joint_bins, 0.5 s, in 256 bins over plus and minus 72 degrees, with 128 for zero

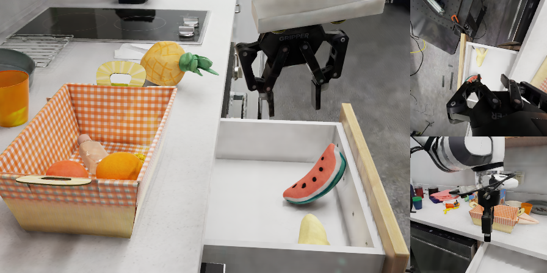R joints 21 -8 -45 -137 -16 128 49, 417 -213 311, -9 -9 -99, 88 46 -12, 59. Camera 299 403 607, 32 -81 -49, -93 -37 0

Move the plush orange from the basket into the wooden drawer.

136 163 141 167 145 107 125 221
